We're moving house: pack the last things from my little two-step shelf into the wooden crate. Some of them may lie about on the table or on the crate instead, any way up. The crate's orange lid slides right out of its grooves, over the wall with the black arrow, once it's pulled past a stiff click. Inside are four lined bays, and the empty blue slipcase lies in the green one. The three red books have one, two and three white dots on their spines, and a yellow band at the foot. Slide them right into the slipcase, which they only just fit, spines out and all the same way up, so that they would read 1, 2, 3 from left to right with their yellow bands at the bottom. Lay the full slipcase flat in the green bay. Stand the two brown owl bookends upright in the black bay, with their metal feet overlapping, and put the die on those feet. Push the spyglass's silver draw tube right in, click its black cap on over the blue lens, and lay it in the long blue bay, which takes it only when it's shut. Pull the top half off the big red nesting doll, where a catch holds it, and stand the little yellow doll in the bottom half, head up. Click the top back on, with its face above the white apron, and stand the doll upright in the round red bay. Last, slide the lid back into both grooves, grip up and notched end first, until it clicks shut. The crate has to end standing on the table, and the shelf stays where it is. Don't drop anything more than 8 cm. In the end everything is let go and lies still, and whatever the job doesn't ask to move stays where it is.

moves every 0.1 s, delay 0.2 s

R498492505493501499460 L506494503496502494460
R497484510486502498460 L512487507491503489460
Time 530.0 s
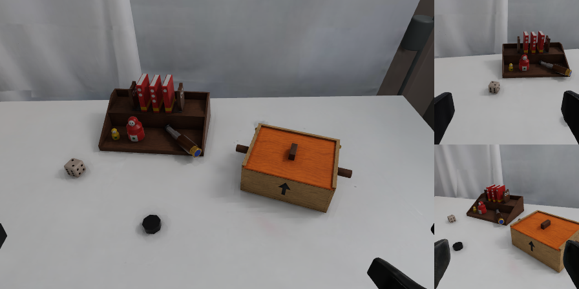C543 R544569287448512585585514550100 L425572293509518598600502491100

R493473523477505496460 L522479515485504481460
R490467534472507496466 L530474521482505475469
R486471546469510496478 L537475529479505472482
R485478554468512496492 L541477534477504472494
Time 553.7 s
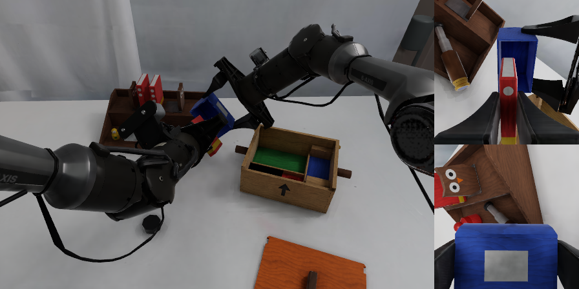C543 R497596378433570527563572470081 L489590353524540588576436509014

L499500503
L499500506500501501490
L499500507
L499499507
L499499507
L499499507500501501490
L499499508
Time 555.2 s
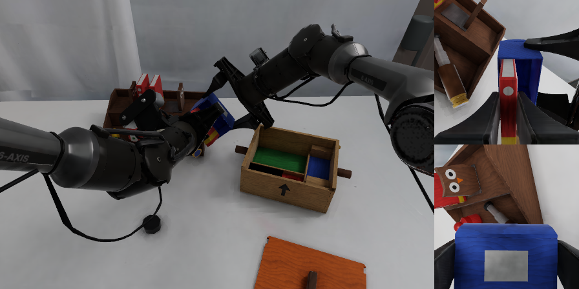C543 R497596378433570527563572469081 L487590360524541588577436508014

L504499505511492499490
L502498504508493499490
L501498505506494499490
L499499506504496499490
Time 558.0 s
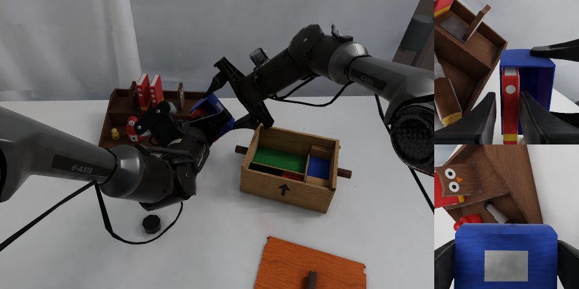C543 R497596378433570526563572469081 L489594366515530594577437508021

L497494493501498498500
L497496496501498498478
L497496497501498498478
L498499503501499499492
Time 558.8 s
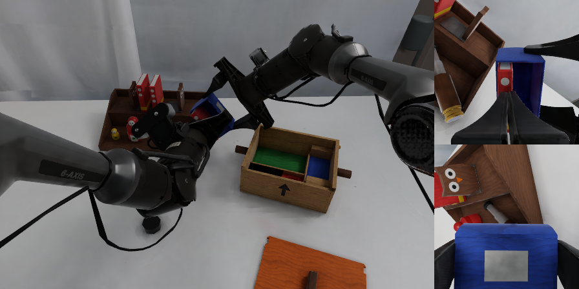C543 R497596378433570526563572469081 L489592364515529594576436507000

L501506511
L501506508
L500505504
L500504502
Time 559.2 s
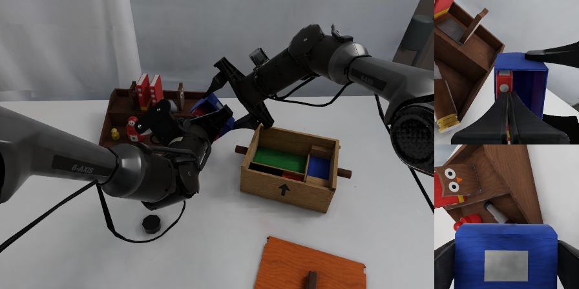C543 R497596378433570526563572469081 L489593367515529595576435508000

L500504502
L500504502
L500504502
L500504501
L499503501
L499503501
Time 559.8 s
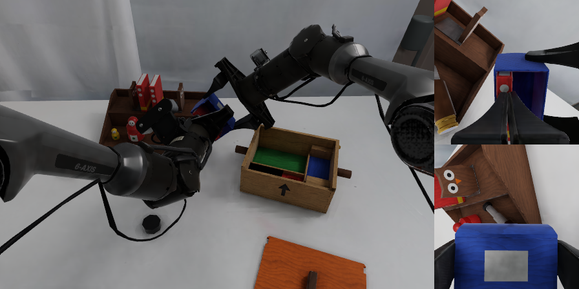C543 R497596378433570527563572469081 L490593368515529594576436508000

L499502500
L499502500
L499502500
L499502500
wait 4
L499499492
L499496484
L486491481501501505500
L474480482505501509500
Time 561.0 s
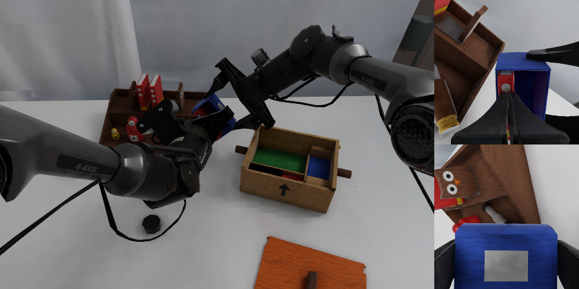C543 R497597378434570527563571469081 L489595367515530594577437508000

L458470489509502516522
L446465497512503522522
L442469513514504527515
L445474526514505529500
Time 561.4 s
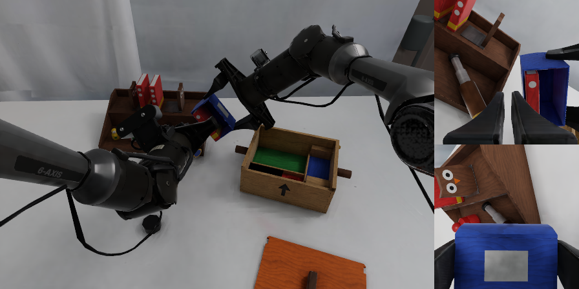C543 R497597378434570526563571469081 L479594362513532594585447507013

L456483539513505528500
L465490546512506526500
L475495547511505522500
L482497544510505518500
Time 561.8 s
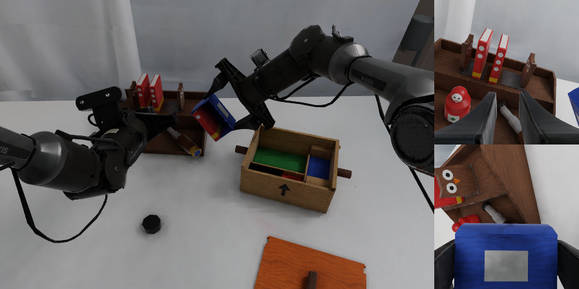C543 R497597378434570526563571469081 L460590372508526596597475499021

L488496536508504514500
L492495530507504512500
L499493518505503508500
L503492508504502504500
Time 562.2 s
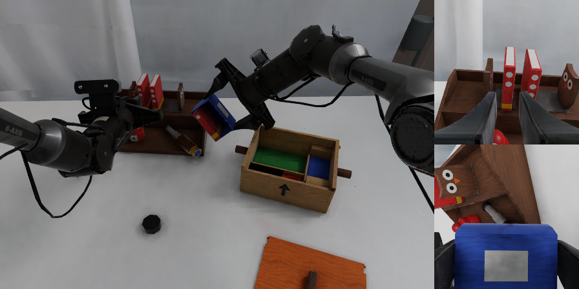C543 R497597378434570526563571469081 L451593386507521598600495494021

L506491502503502501500
L506490500503501500500
L507489500503501499500
L507490500503501499500
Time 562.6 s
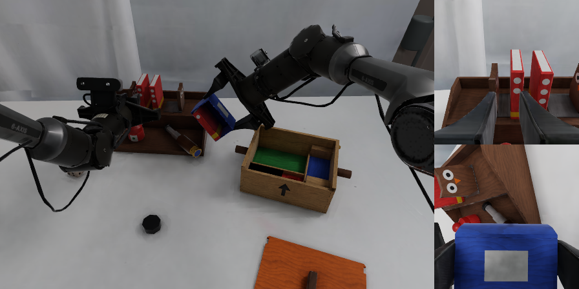C543 R497597378433570526563571469081 L449593389507520598600501492021

L506490500503501499500
L505491500
L503492500
L502493500
L501494500
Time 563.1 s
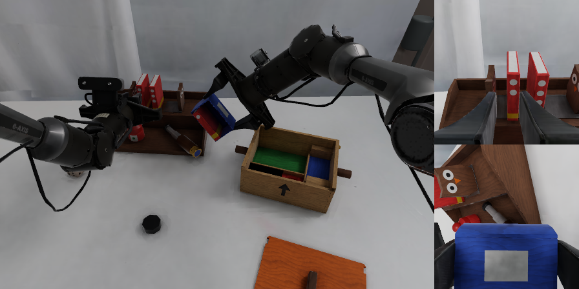C543 R497597378433570526563571469081 L450593389508519598600501492021

L501495500
L500497500
hold
hold
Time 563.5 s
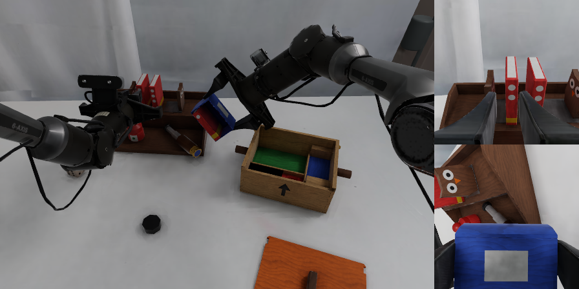C543 R497597378433570526563571469081 L451591389508517598600501491021

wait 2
L503502503
L506503505500499499500
L504506510
L501512513
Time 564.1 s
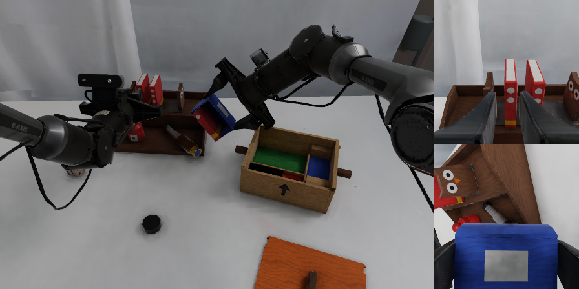C543 R497597378433570526563571469081 L452589390509516598600500491021

L498518515497499500500
L497521516496499501500
L497521515496499501500
L497521515496499501500
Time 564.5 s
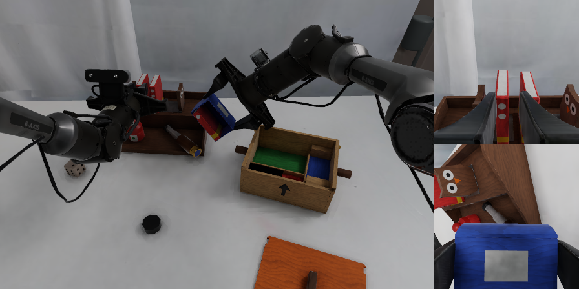C543 R497597378433570526563571469081 L454590395510514599600499490021

L496518510497499501500
L495516505497499502500
L495515502496499502500
L495513501497499502500
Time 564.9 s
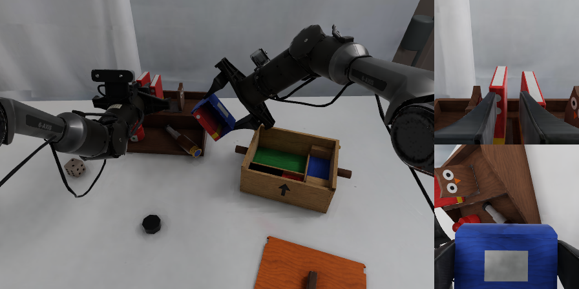C543 R497597378433570526563571469081 L454592398510514599600499491021

L496512501497500501500
L496512501497500501500
L496511500497500501479
L498507500498500501479
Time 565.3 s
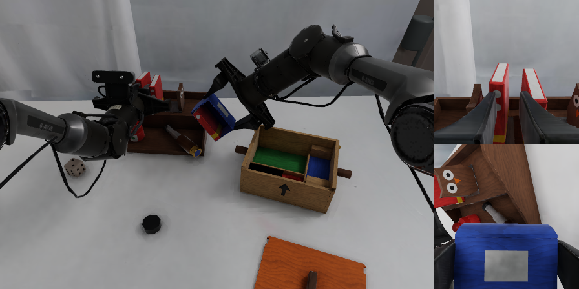C543 R497597378433570526563571469081 L454593398509514599600500491021

L500503500499500501491
hold
hold
hold
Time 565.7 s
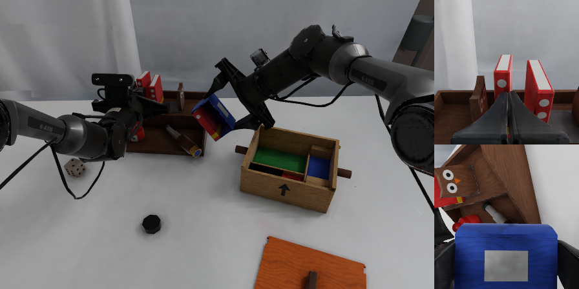C543 R497597378433570526563571469081 L453595398509516598600500491000

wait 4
L500495490500500499522
L500490479500501499522
L498486473500501499515
L498479472
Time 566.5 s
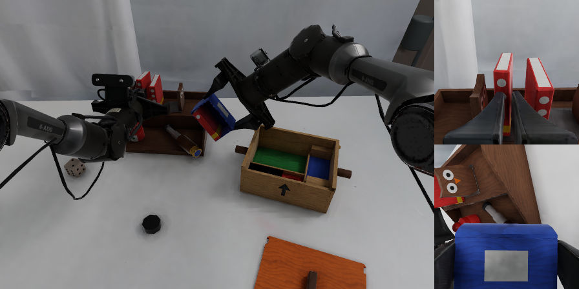C543 R497597378433570526563571469081 L452596396509519598600501491020

L501480482503501499500
L503484490503501499500
L504489496503501499500
L504491497
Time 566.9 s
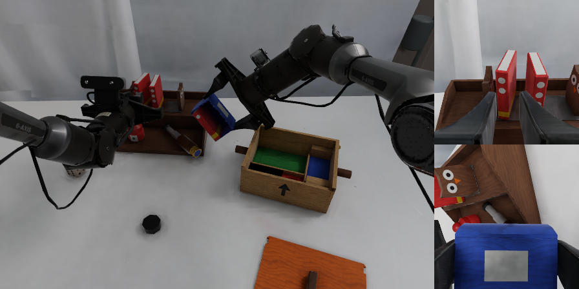C543 R497597378433570526563571469081 L451593390509519598600501491021

L503492497
L503492497
L503493498
L502494499
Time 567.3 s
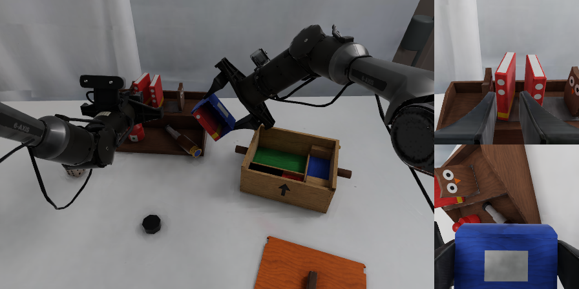C543 R497597378433570526563571469081 L451592389509518598600501490021

L501497499
hold
hold
hold
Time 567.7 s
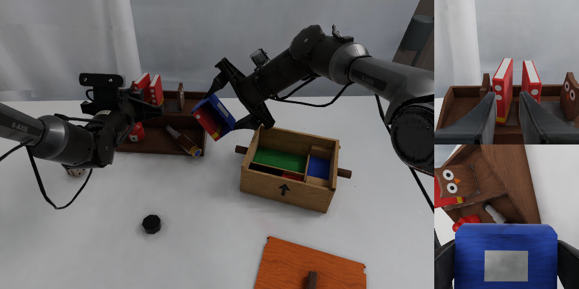C543 R497597378433570526563571469081 L452590389510517598599500490021

hold
L496495504498505500513
L492489507496510501513
L490487509494513502506
L487486511493513503500
